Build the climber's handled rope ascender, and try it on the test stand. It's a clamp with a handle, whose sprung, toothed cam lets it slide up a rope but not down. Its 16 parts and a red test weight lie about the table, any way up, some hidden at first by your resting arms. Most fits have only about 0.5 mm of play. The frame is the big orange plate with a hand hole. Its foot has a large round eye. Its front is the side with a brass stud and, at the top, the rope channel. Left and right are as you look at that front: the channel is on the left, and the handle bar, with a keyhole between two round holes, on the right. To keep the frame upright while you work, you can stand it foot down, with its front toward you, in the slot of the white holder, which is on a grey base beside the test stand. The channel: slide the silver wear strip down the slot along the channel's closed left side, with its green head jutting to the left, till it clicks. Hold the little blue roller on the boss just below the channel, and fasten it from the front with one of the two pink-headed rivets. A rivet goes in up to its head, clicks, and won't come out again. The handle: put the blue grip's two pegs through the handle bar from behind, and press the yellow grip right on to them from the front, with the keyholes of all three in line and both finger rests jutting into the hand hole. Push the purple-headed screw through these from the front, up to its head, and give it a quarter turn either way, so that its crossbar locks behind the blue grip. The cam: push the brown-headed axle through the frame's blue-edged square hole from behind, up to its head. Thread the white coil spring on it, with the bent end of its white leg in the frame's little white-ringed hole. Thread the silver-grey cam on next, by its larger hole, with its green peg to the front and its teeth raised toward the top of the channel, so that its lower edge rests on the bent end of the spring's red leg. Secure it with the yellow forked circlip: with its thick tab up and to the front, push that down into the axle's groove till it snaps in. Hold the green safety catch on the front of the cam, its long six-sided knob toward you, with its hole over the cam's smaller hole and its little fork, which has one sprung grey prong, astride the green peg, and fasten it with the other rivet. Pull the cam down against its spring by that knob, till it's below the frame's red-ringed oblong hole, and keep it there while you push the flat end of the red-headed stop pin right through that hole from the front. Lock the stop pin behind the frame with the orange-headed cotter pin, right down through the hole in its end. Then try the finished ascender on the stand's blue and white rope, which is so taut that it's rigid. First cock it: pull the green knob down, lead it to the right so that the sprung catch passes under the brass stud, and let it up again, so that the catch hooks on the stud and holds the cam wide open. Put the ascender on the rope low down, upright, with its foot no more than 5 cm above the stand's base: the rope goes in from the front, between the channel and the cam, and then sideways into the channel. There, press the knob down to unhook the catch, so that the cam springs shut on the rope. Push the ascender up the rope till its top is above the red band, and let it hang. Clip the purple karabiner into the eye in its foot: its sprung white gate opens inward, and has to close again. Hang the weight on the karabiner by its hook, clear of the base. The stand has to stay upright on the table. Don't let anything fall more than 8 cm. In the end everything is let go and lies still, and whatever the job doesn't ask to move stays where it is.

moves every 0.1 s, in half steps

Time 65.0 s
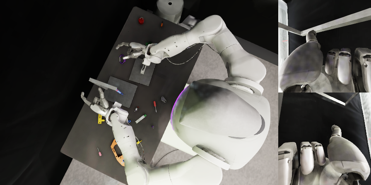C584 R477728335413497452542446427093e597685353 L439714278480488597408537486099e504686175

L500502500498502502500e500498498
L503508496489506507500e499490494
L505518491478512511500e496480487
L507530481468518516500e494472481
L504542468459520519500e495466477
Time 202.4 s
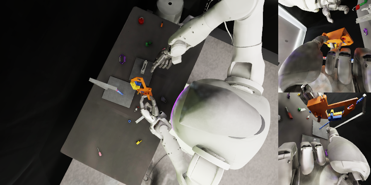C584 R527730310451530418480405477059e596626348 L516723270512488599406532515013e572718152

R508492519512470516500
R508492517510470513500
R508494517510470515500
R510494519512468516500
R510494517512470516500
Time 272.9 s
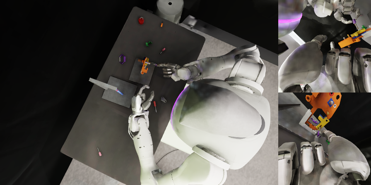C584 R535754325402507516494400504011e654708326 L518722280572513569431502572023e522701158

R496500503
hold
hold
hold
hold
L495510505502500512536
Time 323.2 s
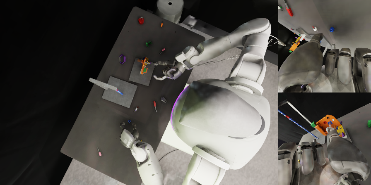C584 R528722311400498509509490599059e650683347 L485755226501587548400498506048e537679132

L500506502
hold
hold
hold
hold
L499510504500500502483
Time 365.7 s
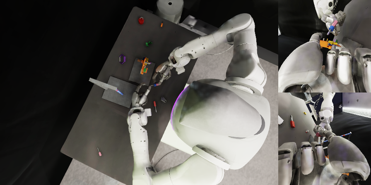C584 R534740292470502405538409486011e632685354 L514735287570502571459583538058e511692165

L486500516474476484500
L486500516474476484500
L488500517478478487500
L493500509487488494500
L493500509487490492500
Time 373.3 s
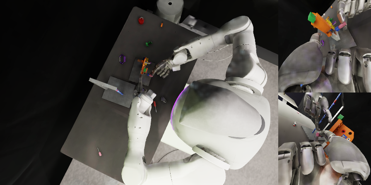C584 R525744306429483431506402519011e633688353 L505735297531533589488594470058e499674184

R496498499505500493491
R494500501504502497491
R494500501502502502491
R496500501496502501491
R496500501492500499491
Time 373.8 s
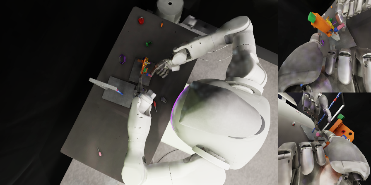C584 R523744306428484432504402519011e632688353 L505735297531533589488594470058e499674184

R496502499492500503491
R496502501493500507491
R496500501500500502491
R496500501506500497491
R498500502504500497491
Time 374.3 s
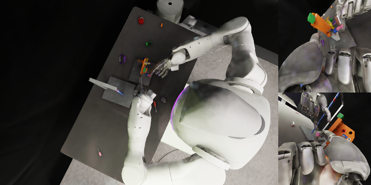C584 R522744306429482432506402521011e631689352 L505735297531533589488594470058e499674184

hold
hold
hold
R498500502504498499491
R496500501506498497491
R496500501
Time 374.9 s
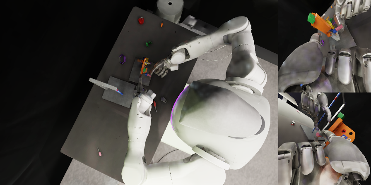C584 R522744306429485431504402518011e631689353 L505735297531533589488594470058e499674184

R496502501502502502491
R496500501498502502491
R496500499492500499491
R496500501492500503491
R496502501495500507491
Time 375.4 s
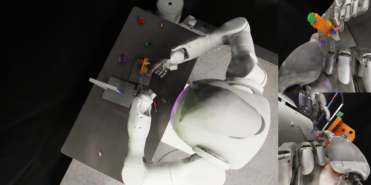C584 R521744307429481432505402521011e630690352 L505735297531533589488594470058e499674184

R496500501498498502491
R496498501
R496498501502500498491
R496500501506502499491
hold
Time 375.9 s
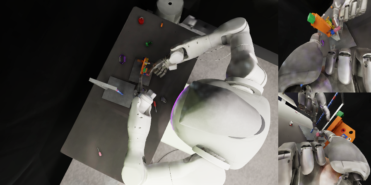C584 R520744307429482432505402520011e630690352 L505735297531533589488594470058e499674184

hold
hold
hold
R498500500504500499491
R498500500506498497491
R498500500
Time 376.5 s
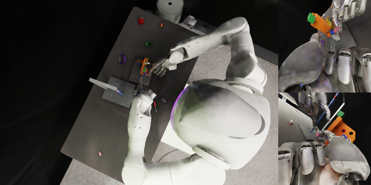C584 R519744307429485431504402517011e629690352 L505735297531533589488594470058e499674184

R498502500502502502491
R496500499496502501491
R496500499490500499491
R498500500492500503491
R498502500493500505491
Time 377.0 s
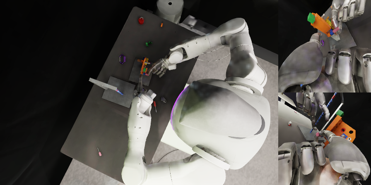C584 R518744308429481433506403522011e629691352 L505735297531533589488594470058e499674184

R498500502498498502491
R498498502500498498491
R496500499504500499491
R496500499508502499491
R498500502508502497491
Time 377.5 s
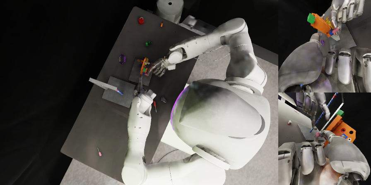C584 R518744308429484432505402519011e628691352 L505735297531533589488594470058e499674184

R500500500500500500491
R500500500500500500491
hold
hold
hold
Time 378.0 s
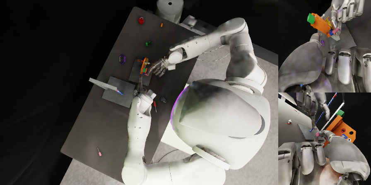C584 R518744308428484432504402518011e629691352 L505735297531533589488594470058e499674184

hold
R502500500
R504500499
R504500499
R504500499
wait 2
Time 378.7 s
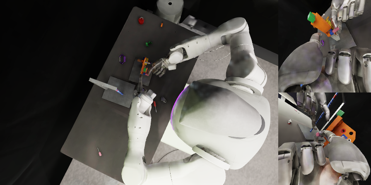C584 R518744308428484432505402518011e629690352 L505735297531533589488594470058e499674184

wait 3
R502502498
R504502497
R504500497
R504500499
R504502499
R504502499
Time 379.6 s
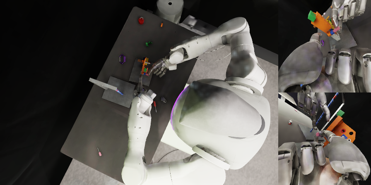C584 R519744307428484432505402518011e630690352 L505735297531533589488594470058e499674184

R504502499
R500500500
hold
hold
hold
R500500500500500500521
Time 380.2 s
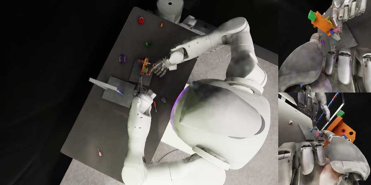C584 R519744307428484432505402518011e630690352 L505735297531533589488594470058e499674184

R500500500500500500521
R500500500500500500515
hold
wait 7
L500502498e500500498
L499508494499504508500e500496500
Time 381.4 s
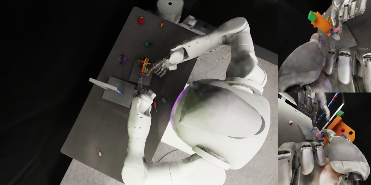C584 R519744307428484432505402518028e630690352 L505736297531533589487594469058e499674184

L498514488496510516500e498490500
L498518482493514523500e496484501
L497522477492516529500e496478503
L494524471491520535500e496474503
L490524466489524539500e496470501
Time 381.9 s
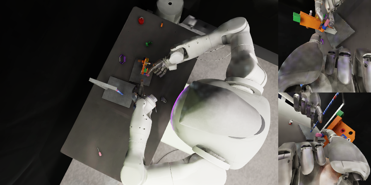C584 R519744307428484432505402518028e630690352 L504741291533549581457584467058e498668185

L487524462488528543500e496468501
L486524456488532545500e498464502
L484524452486532545500e498462502
L482520449486534547500e500460500
L483516445486536545500e500458498
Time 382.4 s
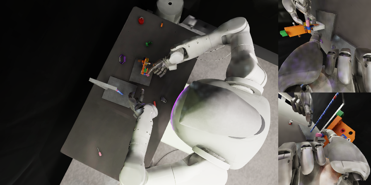C584 R519744307428484432505402518028e630690352 L501747280530570565421556477058e497660185

L484512441486538543500e503456496
L484508441487538541500e504458497
L486506442487536539500e504460497
L489504442487536535500e507462495
L491502442488534531500e507462495
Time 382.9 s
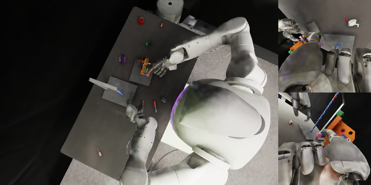C584 R519744307428484432505402518028e630690352 L498749264520587545402521504058e498648184

L493500445488532527500e509464495
L495498449489528525500e509468493
L498498455491524521500e507474493
L499498460492520515500e507476495
L500496468492516511500e507480495
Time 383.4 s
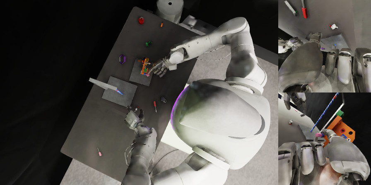C584 R519744307428484432505402518028e630690352 L497749251511594533404501528058e500640182

L501498478495512509500e504486497
L500500486497508506500e502492498
L501500496e502496498
L500500500
hold
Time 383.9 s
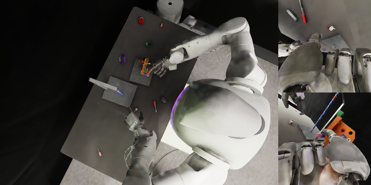C584 R519744307428484432505402518028e630690352 L497749247509595530406498534058e501638182

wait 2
L502504500500500498491
L502506502500500498491
L502508502
L502508502
L501506504
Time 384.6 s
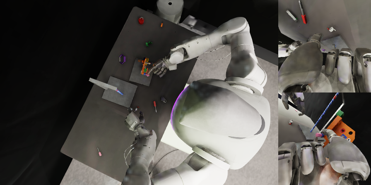C584 R519744307428484432505402518028e630690352 L497750248509595530406499534051e501640182

L501506504
L500506502e497514492
L500506502e497514490
L502508500
L502508502
